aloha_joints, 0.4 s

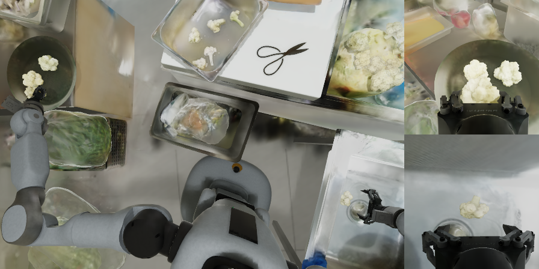R joints -65 2 -23 90 -6 12 -39, 209 -526 -207, -1 14 -99, 98 18 1, 101. L joints 147 -27 -89 -70 -108 21 -20, 203 951 -6, 32 64 -70, 90 -44 1, 66. Camera 285 103 1019, -2 11 -99, 33 -94 -11
[2.559, -0.464, -1.547, -1.217, -1.884, 0.364, -0.347, 0.64, -1.127, 0.027, -0.398, 1.573, -0.107, 0.210, -0.679, 0.99]

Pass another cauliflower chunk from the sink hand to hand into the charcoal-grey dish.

[2.574, -0.448, -1.540, -1.198, -1.904, 0.352, -0.350, 0.54, -1.125, 0.044, -0.398, 1.557, -0.108, 0.208, -0.692, 1.00]
